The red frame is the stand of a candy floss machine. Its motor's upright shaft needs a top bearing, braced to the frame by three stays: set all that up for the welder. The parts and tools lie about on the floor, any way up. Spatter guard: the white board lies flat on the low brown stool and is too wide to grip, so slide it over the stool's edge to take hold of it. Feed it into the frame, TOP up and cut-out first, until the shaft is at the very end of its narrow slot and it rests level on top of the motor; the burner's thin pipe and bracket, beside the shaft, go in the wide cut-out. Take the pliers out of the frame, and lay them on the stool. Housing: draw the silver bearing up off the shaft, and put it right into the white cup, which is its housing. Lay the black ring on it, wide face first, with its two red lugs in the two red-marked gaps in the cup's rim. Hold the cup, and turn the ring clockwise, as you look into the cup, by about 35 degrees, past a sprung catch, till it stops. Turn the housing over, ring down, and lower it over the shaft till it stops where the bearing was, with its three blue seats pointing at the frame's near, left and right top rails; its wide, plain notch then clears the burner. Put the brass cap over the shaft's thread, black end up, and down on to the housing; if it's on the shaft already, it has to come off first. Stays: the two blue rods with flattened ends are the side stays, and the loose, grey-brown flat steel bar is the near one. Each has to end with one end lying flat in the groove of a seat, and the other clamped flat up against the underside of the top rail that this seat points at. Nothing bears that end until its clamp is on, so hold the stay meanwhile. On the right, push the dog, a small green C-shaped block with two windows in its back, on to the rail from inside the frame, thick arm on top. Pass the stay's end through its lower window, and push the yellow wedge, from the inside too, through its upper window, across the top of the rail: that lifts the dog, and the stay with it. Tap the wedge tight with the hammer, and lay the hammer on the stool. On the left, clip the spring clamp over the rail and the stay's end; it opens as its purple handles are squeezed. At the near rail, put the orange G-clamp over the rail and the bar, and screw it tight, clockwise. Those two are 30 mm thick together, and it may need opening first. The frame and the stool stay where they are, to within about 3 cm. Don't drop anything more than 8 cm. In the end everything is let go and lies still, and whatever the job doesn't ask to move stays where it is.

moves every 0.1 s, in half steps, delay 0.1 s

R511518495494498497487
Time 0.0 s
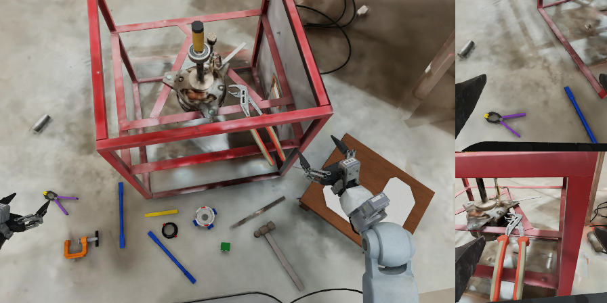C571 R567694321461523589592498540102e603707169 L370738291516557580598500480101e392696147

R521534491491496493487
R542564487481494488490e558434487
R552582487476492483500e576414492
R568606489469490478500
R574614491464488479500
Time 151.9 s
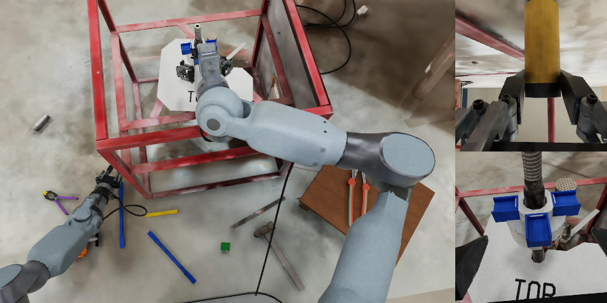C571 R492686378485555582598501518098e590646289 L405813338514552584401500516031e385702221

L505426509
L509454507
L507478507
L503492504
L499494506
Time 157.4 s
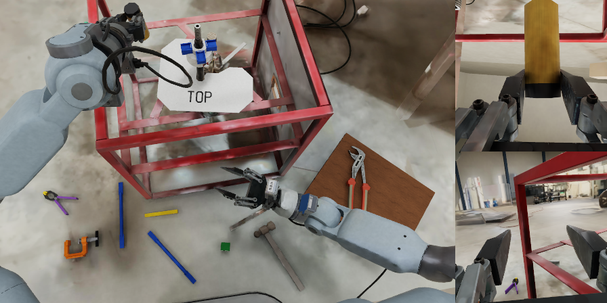C571 R504705296406486530530502595057e636664232 L460645375507552585400509502031e391643259

R521622464500492484500 L604494550501504508490e580444551
R520610468500492486500 L589496546501504510490
R518592472500494488500e493534489 L572498539499502508490
R517580476500496488500 L562500532499502506490
R515572476499496490500 L537512523e533470510
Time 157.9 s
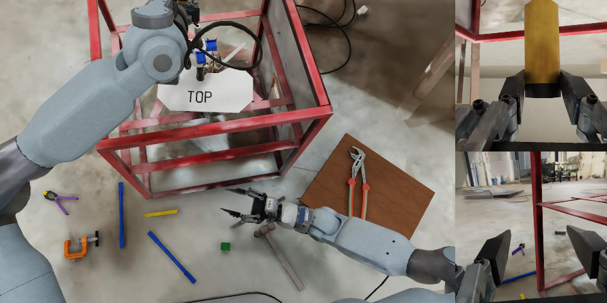C571 R509732287403498524524498597057e634672231 L485644386507552585400503506031e410634271

R515570476499496490500 L520526515499502504490e512472500
R517574474500496488500 L505530511
R518578472500496488500 L507532507
R525600463498494486500 L508522503
R532620454496492481500 L504516501e501482496
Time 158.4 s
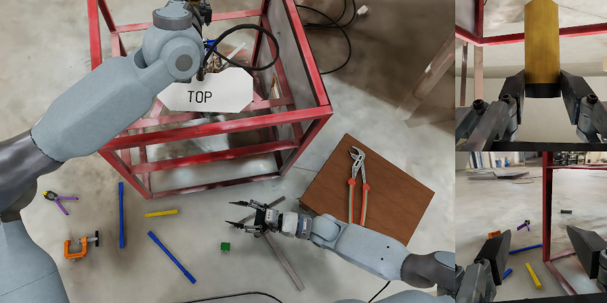C571 R513751280402508520519496598057e633678229 L490648389506552585400501507031e414631272

R539630449495492477500 L502506500e499474494
R539628447495492477500e489540474
R542628441493494477500e486542466
R545624445493494477500
R543612451495494479500
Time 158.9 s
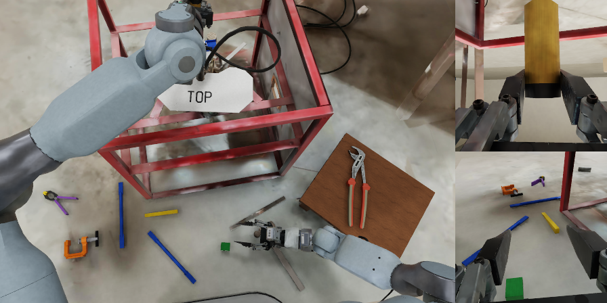C571 R520779268404525512512497599057e630686224 L490649389507552585400500508031e414628272

R536600454494494481500 Le501478494
R526584457494496485500e483534476 Le501476494
R517574464496496487500e483536472 L496498501
R503554480497498492500
R491538491
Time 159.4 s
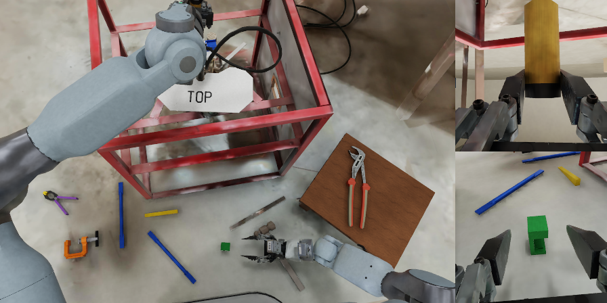C571 R528803256409540506507500600057e626694220 L490650388507552585400500508031e414625271

R489524494
R493520495498498498500 Le501484496
R499512496 Le501484496
R498504498e498506488 L498496502
Re498504488
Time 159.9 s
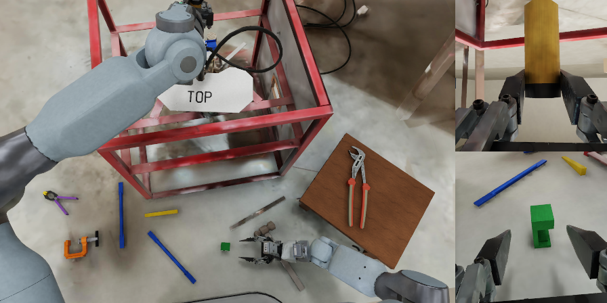C571 R526808255409542505507501600057e624698219 L491650388507552585400500508031e414623270

hold
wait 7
L498510500
L498520498
L498534498
L498546498
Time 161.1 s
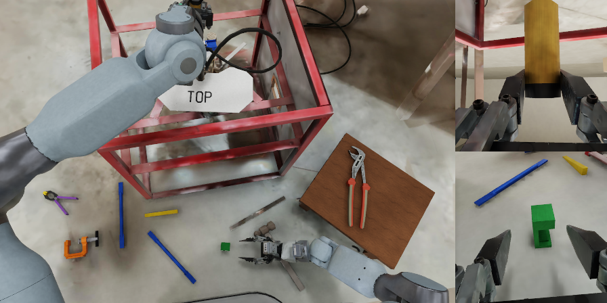C571 R526808255409542505506501600057e624699218 L490651389507552585400500507031e414624270

L498548498
L498540498
L500532498
L500520498
L498518498
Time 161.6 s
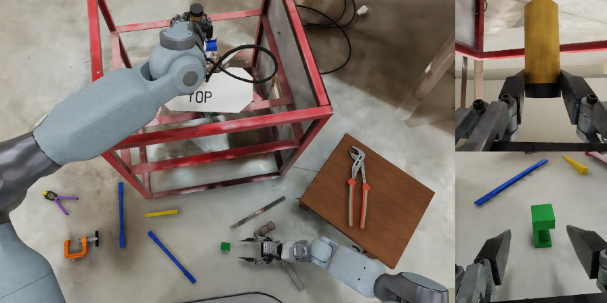C571 R526808255409542505506501600057e624699218 L490660389507552585400500508031e413628271

L498518500
L498520500
L500520498
L500518498
L498518498
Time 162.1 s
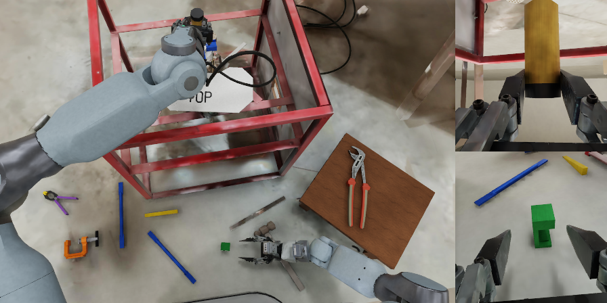C571 R526808255409542505506501600057e624699218 L490663389507552585400500508031e412629271

L498512500
L498508500
hold
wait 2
L498508498
L500512498
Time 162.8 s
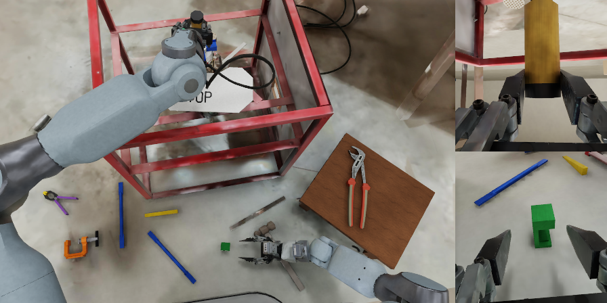C571 R526808255409542505506501600057e624699218 L490665388507552585400500507031e412630271

L500512498
L500512500
L500514500
L500512500
L500512498
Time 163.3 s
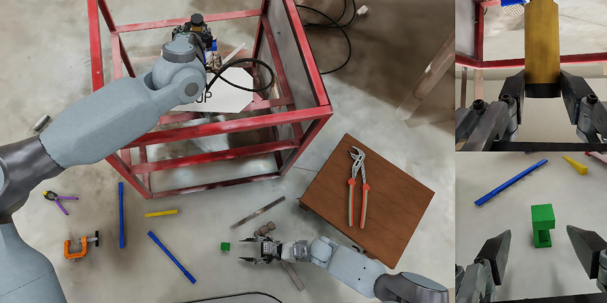C571 R526808255409542505506501600057e624699218 L490667388507552585400500507031e412631271

L500512500
L500510500
L500512498
L500512498
L500510500
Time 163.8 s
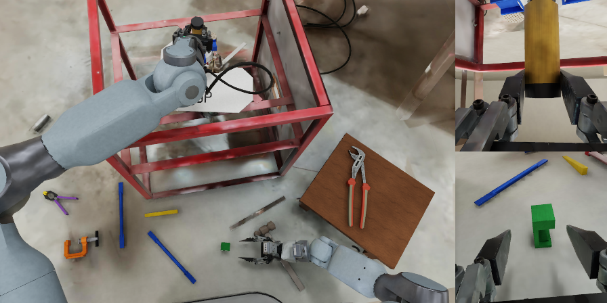C571 R526808255409542505506501600057e624699218 L490670388507552585400500507031e412633272

L500512500
L500514500
L500512500
L500506498
L500506498
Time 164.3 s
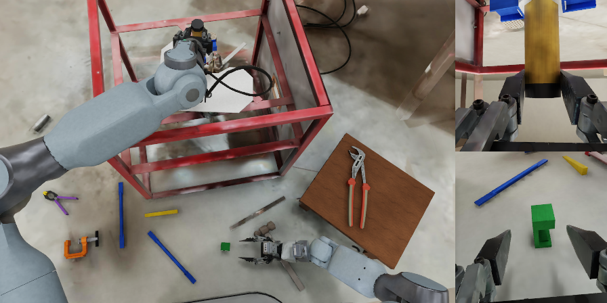C571 R526808255409542505506501600057e624699218 L490672389507552585400500507031e411634272

L500506498
L500506498
L500506498
L500504498
L500504498
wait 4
L500500500
hold
hold
hold
L500500500500500500522
L500500500500500500522
L499490494500500500519
L499476490502500500506
L498458482
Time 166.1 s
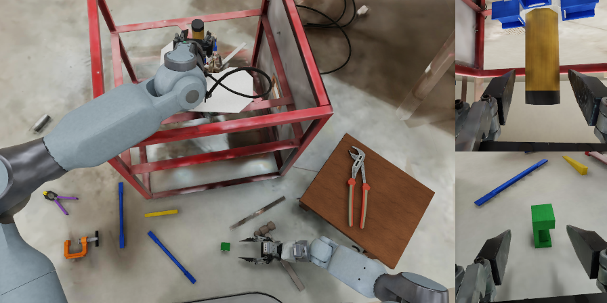C571 R526808255409542505506501600056e624699218 L490673387507553585400500508051e411633271

L499446476
L499440474
L499442474
L500460486
L500476498
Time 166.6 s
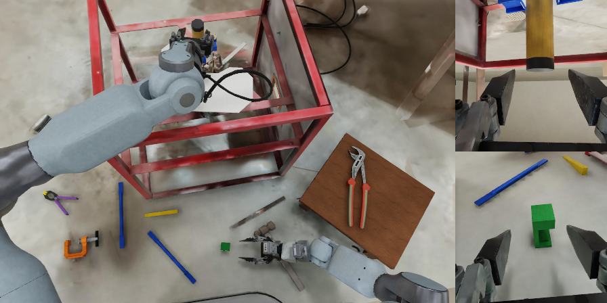C571 R526808255409542505506501600056e624699218 L490664381507553585400500508052e408630269

L500488502
L500488502
L500490502
L500492502
hold
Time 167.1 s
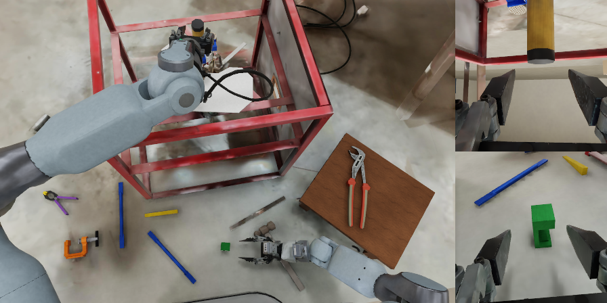C571 R526808255409542505506501600056e624699218 L490662381507552585400500508052e408629269

hold
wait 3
R492508503
R481514506502500498500
R466520512
R456524516
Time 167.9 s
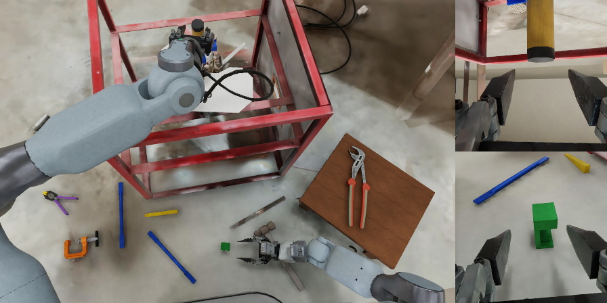C571 R524810255410542505506501600056e623700218 L490662381507552585400500508052e408629269

R456522512e469538492
R465518508e474532486
R475514507
R479512503
R488508502
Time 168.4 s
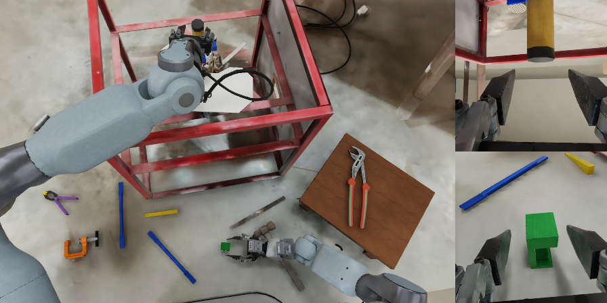C571 R514815257410542505506501600056e616708217 L490662381507552585400500508052e408629269

R496502503
R501500504
hold
hold
R502500502502500500460
R500500502502500500460
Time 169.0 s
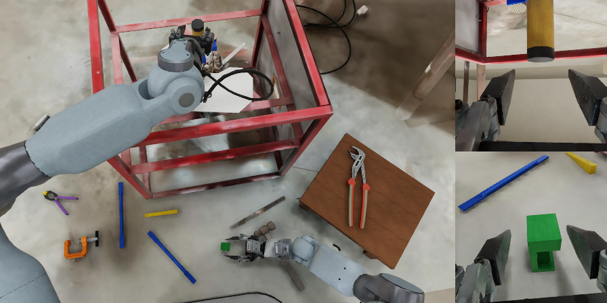C571 R513815257410542505506500600051e615709217 L490662381507552585400500508052e408629269

R500500500500500500460
R500500500500500500472
R500500500500500500472
R500500500500500500472
R500476500
R500450500
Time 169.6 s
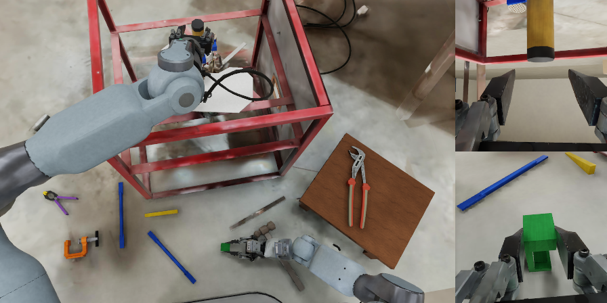C571 R513815257410543505506500600029e616708216 L490662381507552585400500508052e408629269

R498432500
R492430499
R492456497
R492480497e504496488
R496496498e497504490
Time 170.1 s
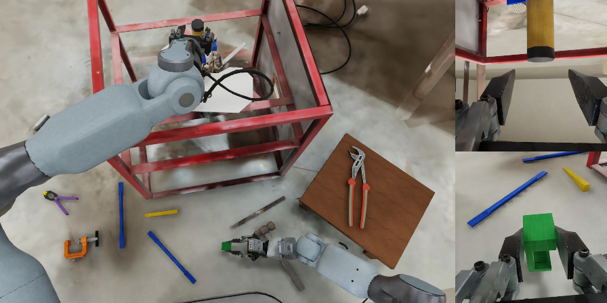C571 R513804258410543505506500600029e622701216 L490662381507552585400500508052e408629269

R498496500
R498496500
R498498500
R496498499
R498498500
R498496500
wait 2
R498498500
R498498500
hold
R492476503503496506490 L493492495498502498500
R487454508506492513490 L487482492497506496500
R479420521508490519490 L472460484493510493500
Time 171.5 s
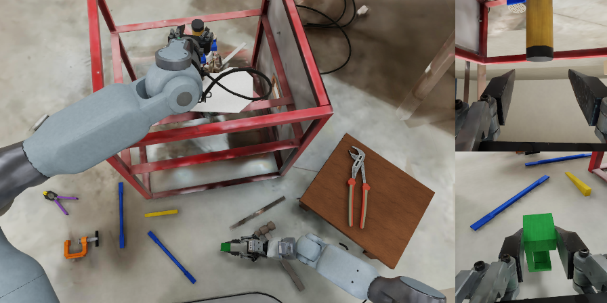C571 R512801257408540504504499600029e622701215 L489661380508552585400501509052e406628268

R478400531509488523490 L462448479489516491500
R478400531509488521490e504496502 L458442482491514489500
R484416528506490517490e500500498 L460450485491512489500
R488422529502494516490 L470464486493510491500
R487426525500494514490 L471468492495506493500e479472473
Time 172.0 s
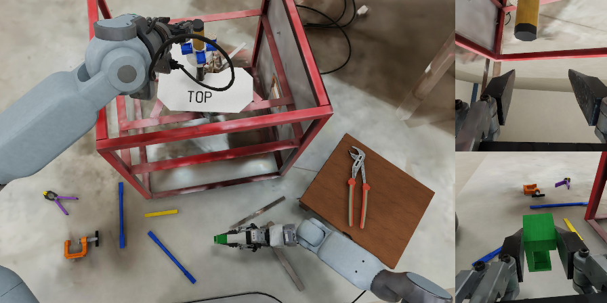C571 R508779263403524496495494600029e624699217 L480650376523558578403510521052e396625260

R490424527500494514490 L489486494496504498500e490468481
R492422527500494514490e500500500 L490494501
R494404533498494516490e501500496 L498504500
R493384541493496521490 L500504500
R493374541491498521490 Le501474490
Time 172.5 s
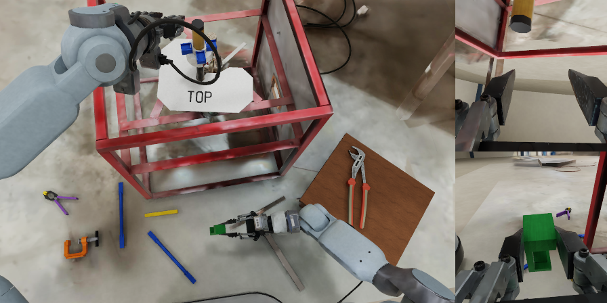C571 R506758269401510491490496599029e624698219 L478647375525559576403512523052e394621257

R494374546490500517490 Le502468486
R488370543488502515490e508488499 L496500501
R484370542488504515490e507490495
R482368542486508514490
R480372542485508510490 Le503480492
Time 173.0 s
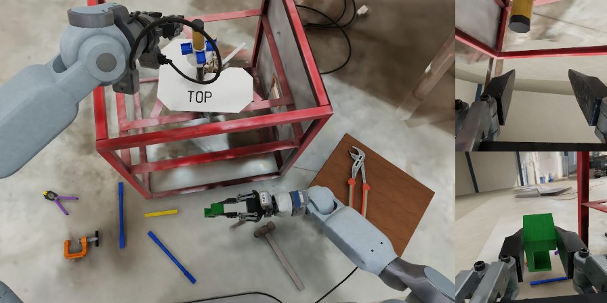C571 R503726281400494493493508599029e627694220 L477647375525559576403513522052e394617255

R476370543485510510490 Le503474490
R474370545485512510490
R472374545483512508490e504494501
R470374547483514508490e498502502
R469372552483518510490 Le503482492
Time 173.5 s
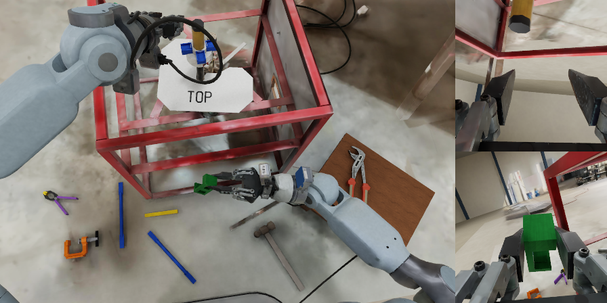C571 R498695295401487507504525597029e629689222 L478647375525559576403513522052e395614254

R469378552481518510490 Le503478490
R475390551483516508490
R480404548485516504490
R485420551486516502490
R487428553488516502490e476530529
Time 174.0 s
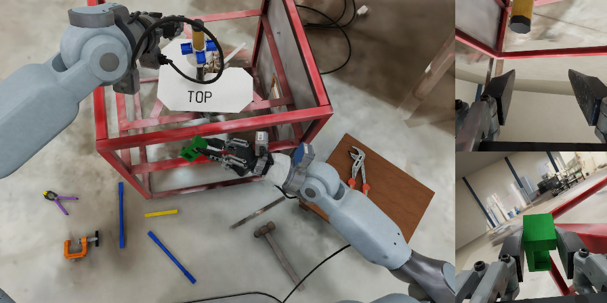C571 R492672309404485525517542589029e628690226 L478647375525559576403513522052e395611253

R492440565486518500490e467536536 Le505480491
R494444576486520500490 Le506476489
R498452596487524494490 L496500499
R502462613483528490490
R512474627484530486490
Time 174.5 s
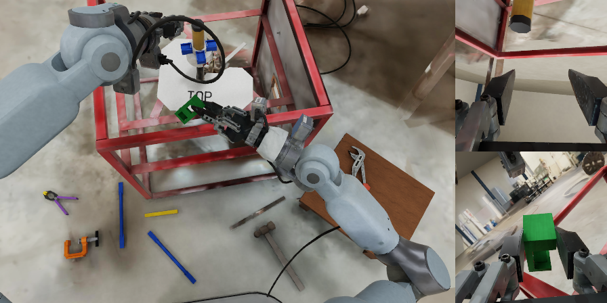C571 R491659331412494547537555575029e620696239 L478647375526559576403513522052e396608252

R518482629486530482490
R532494629487532474490e474456589 Le505484493
R540500626488532470490e481438584 Le505482493
R557506620492532467490
R566512615494532465490
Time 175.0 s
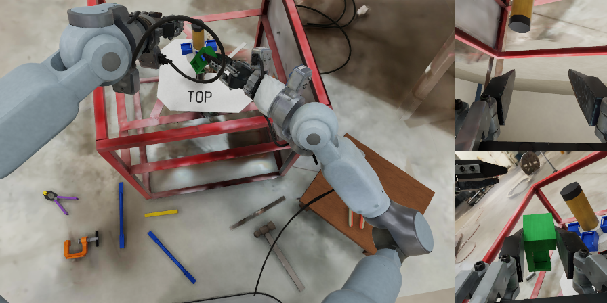C571 R499658363431519570568551553029e611689259 L477647375525559576403513522052e397606251

R581516603497530463490e494436548
R590518596499530462490e503430539
R608524585501528460490 Le505486495
R612526573503524462490 Le507484493
R617528562504522466490
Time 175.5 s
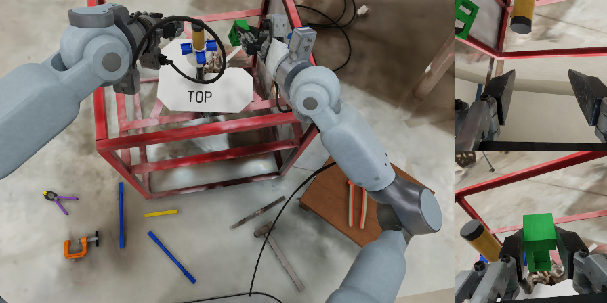C571 R521664387461539584592524532029e610676269 L478647375526559576403513523052e397605250

R616530551504520468490e532456488
R598532537503514474490e537454481
R585528529505510480490
R554530517501504490490
R535532509 Le505486495
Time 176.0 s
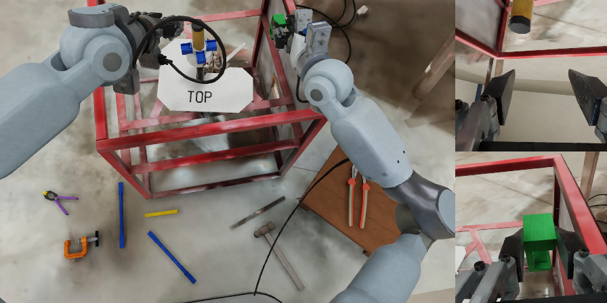C571 R545671398481541589598502520029e616669266 L478647375525559576403513522052e398604250

R520526503e518474486 Le507484493
R516520502e517466490
R510506503
R504500502
hold
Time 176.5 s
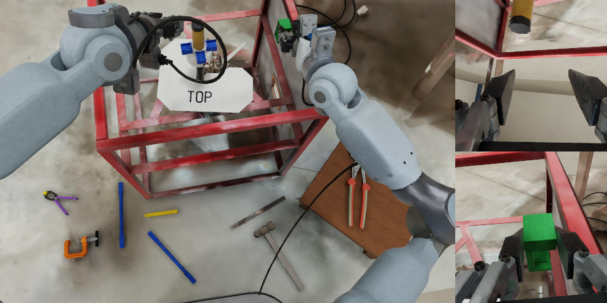C571 R549675398482542589598501520029e619665264 L478647375525559576403513522052e399602249

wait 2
R508500501
R514500502
R516500502
R516500502500502500490e511474495
R516500502e511470493
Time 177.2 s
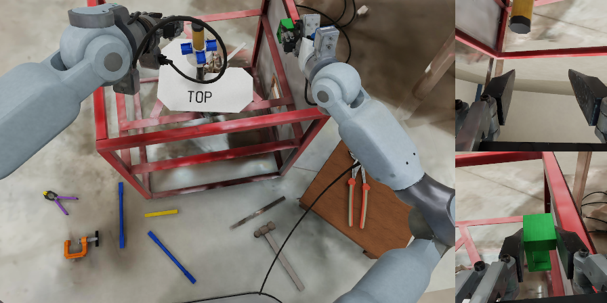C571 R551675399482542589598502519029e620664263 L478647375525559576403513522052e399602249

R516498504
R514498504
R516500502
R516500502
R516500504e509476493
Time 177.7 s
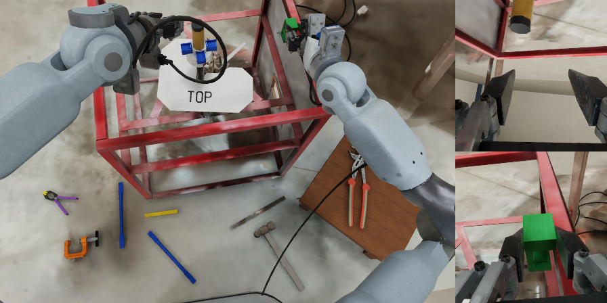C571 R554675399482542589598502519029e622660261 L478647375525559576403513522052e399602249

R516500504e509472493
R518498502
R516500502
R516500502
R516500504
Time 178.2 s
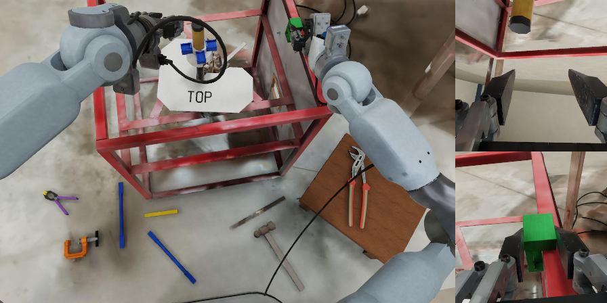C571 R557675400482542589598501519029e624657260 L478647375525559576403513522052e399602249

R514500504
R514500502e505480495
R516500502e507478495
R518498504
R518498504
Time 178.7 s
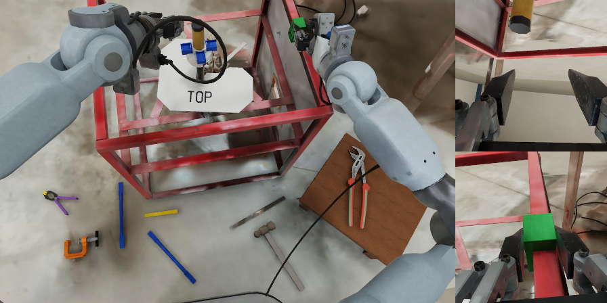C571 R559676400481542589598502520029e625654259 L478647375525559576403513522052e399602249

R524498505
R500500500500500500490
hold
hold
hold
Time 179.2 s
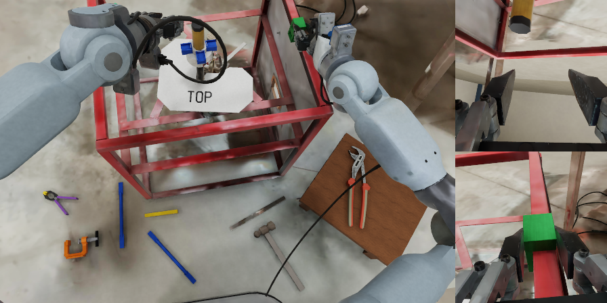C571 R559676400481542588598502521029e625654259 L478647375525559576403513522052e399602249

R502502500
R502506500
R502508500
R502508500
R502508500
R502506500e502490498
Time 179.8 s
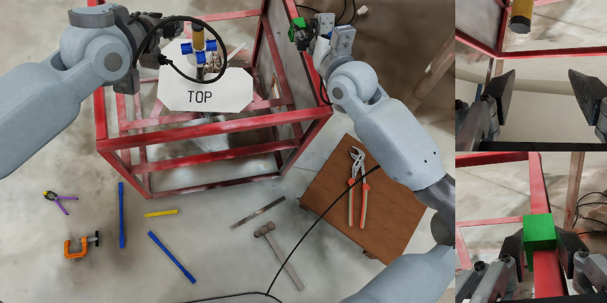C571 R559676400481542589598502520029e625654259 L478647375525559576403513522052e399602249

R502506498e502490498
hold
hold
hold
R502502500500500500514
R502500500500500500513
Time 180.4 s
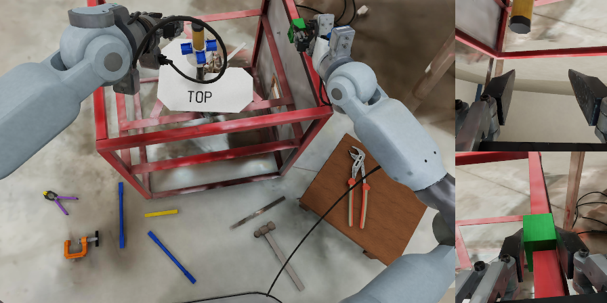C571 R559677400481542589598502520029e625653259 L478647375525559576403513522052e399602249

R503492494500500500511
R502486488
R501472478
R500460470
R502452468e515476478
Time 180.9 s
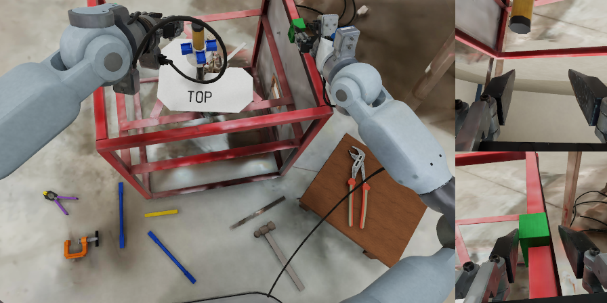C571 R561674397482543589598502520041e626652257 L478647375525559576403513522052e399602249

R500456470e513476477
R498474482
R495492491
R494504497
R496504498
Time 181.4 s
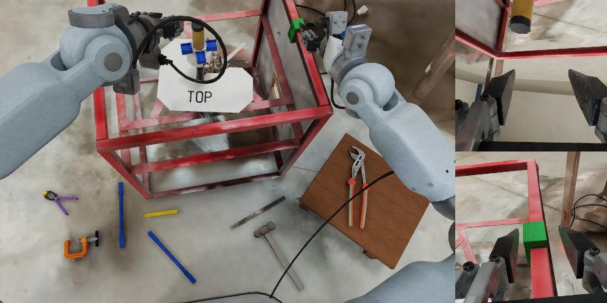C571 R562666393481542589598502520041e629649253 L478647375525559576403513522052e399602249

R496502499
R496502499
R496502499
R494502497
R494502497
R496502499
R496502499
hold
R484500482498496502500
R470496464498494504500
R445496442498492504500
R424498430497490506500
R404502413495486507500
R401502407495484507500
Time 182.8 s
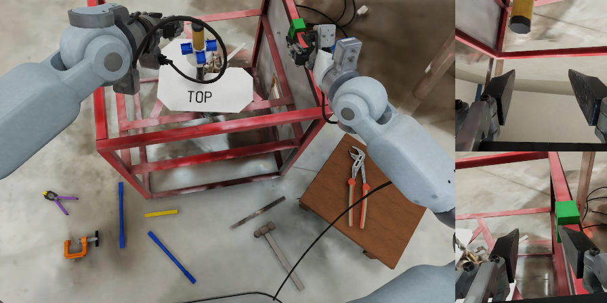C571 R550667380475544586597506525041e630649250 L478647375525559576403513522052e399602249

R404498397493484505500
R413494390491486505500
R424486383493486505500
R435482379493488505500
R446484374489490505500
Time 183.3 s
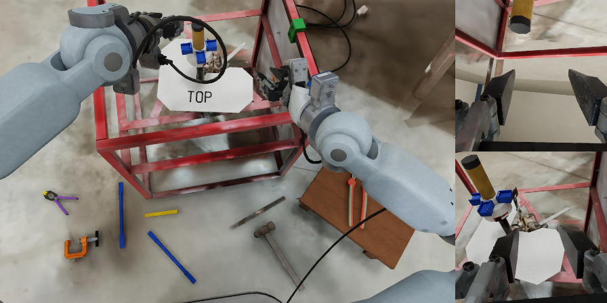C571 R530668354463549579593514535041e633648246 L478647375525559576403513522052e399602249

R450482371490488503500
R460488376488488502500
R465496379486490500500
R469514393482490498500
R466532401478488497500
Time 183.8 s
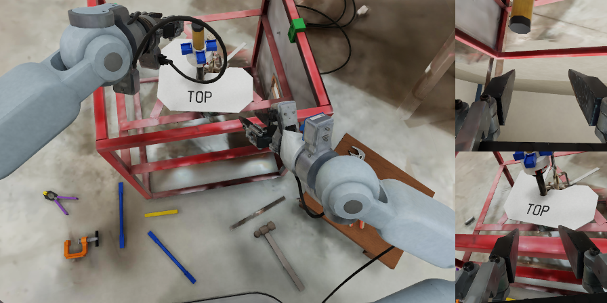C571 R519668322455559567589522539041e635646240 L478647375525559576403513522052e399602249

R468562419477488493500
R465582429475486491500e488514531
R462606435473486490500e482522542
R461616441473486490500
R465624443475486489500
